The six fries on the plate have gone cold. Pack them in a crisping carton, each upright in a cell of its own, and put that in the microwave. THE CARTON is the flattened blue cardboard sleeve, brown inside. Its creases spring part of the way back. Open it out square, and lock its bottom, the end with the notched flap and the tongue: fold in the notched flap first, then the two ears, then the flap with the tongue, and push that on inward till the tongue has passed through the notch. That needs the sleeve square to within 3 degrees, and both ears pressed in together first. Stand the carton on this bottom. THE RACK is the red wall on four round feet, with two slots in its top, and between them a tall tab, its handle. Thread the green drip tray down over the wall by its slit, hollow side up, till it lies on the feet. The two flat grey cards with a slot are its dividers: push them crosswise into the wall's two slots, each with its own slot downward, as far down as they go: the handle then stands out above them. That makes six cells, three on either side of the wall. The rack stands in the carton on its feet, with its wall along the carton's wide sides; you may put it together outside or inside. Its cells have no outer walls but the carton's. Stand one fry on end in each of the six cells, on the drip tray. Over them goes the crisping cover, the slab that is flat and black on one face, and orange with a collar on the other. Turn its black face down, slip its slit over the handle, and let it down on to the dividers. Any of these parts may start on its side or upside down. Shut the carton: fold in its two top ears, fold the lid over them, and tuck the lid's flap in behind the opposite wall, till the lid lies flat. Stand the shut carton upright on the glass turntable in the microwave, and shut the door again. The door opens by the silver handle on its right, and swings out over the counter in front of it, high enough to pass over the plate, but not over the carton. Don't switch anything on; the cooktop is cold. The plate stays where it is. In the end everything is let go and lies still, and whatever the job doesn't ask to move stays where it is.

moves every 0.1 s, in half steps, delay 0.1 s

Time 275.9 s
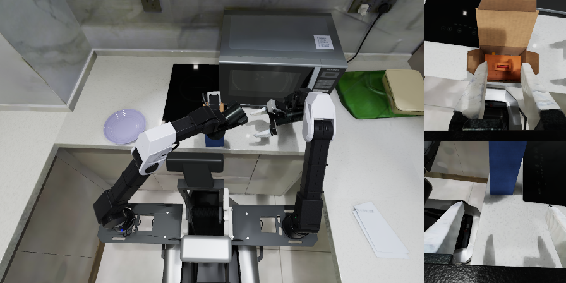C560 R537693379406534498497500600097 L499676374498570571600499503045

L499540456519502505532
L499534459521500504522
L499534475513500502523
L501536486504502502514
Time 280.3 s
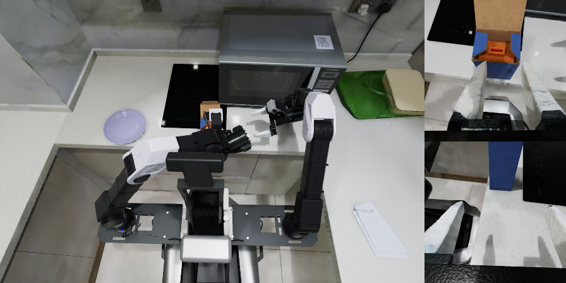C560 R537693379406534498497500600097 L499677364495558581600503504040

L503492498
L505492497
L506492499
L504496500
hold
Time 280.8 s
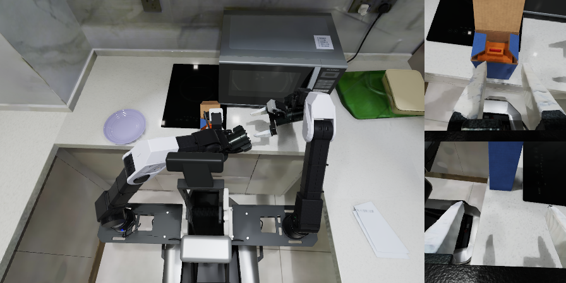C560 R537693379406534498497500600097 L499676364496558581600502504040

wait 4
R481512500 L490508527500502500500
R462524499 L481516553500504500500
R467518492 L477514544
R466516490 L479516543
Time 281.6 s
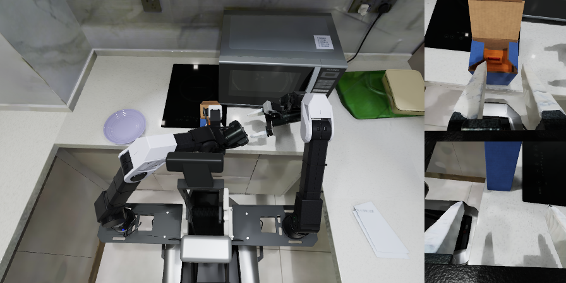C560 R533696380406535498498500600097 L498677369498557582600501502040

R460520496501502502500 L486522550498504501500
R452528494 L482530552
R449528489 L485534541
R450528490 L494534522
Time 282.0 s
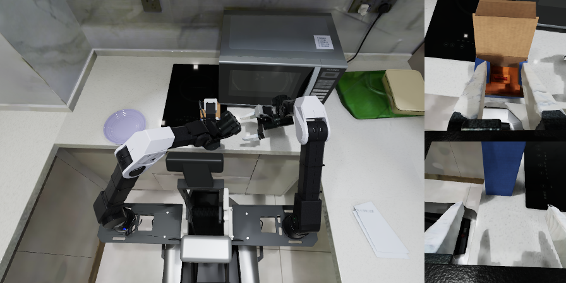C560 R527701380406534499499500600097 L496679377500557582600500501040

R450530490502500499500 L496538509
R450532490 L495536503
R451532488 L497534502
R469522491 L497526502
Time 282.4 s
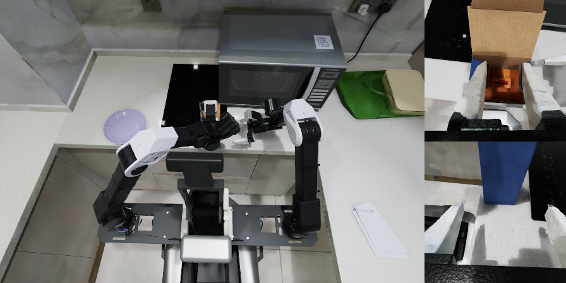C560 R516707379406534501500499600097 L496684379501557582600498501040

R489514493 L496520500
R501506497 L494498494
L495480487
L495464473
